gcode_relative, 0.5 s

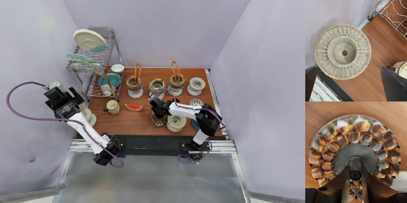R 215 -47 63, 35 20 -91, 56 -83 3, 15. L 170 478 321, 58 58 -58, 70 -71 0, 86. Camera -182 5 961, 50 0 -86, 1 -100 1

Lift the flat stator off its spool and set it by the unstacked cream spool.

T1 G91 G1 X-0.7 Y0.4 Z-11.5 A0.3 B0.1 C0.1 S0.0
